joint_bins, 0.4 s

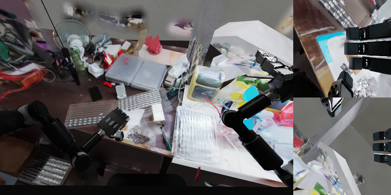R joints 115 -55 -112 -92 82 -90 -42, 526 -475 530, 97 20 -13, -21 98 -5, 114, tips -112 -40 144, -161 -173 131, -136 -195 131, -110 -215 123. L joints -131 -64 -125 -75 -123 -93 48, 478 156 11, 9 11 -99, 100 2 9, 7, tips -110 73 125, -90 88 113, -62 100 115, -41 120 109. Torso joints 11. Base. Camera 42 1 805, 67 0 -74, 1 -100 0

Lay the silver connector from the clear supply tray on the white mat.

128 128 128 128 128 128 128 255 128 128 128 128 128 128 128 128 128 128 128 128 130 127 127 132 128 129 126 14 128 128 128 128 128 128 128 128 128 128 128 128 128 128 128 128
